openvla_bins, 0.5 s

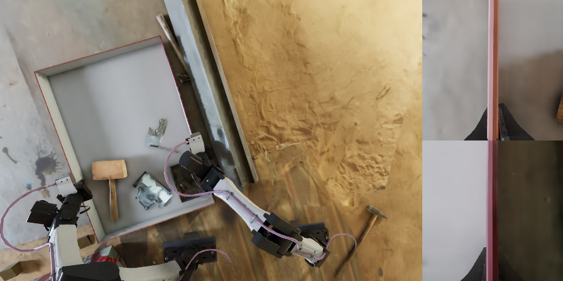R -67 21 866, -26 -52 81, 94 -32 10, 3. L -539 174 836, -24 -50 83, 94 -33 7, 2. Camera 904, 8 5 -100

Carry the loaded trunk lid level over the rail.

136 135 123 118 134 131 0 137 133 120 119 133 130 0
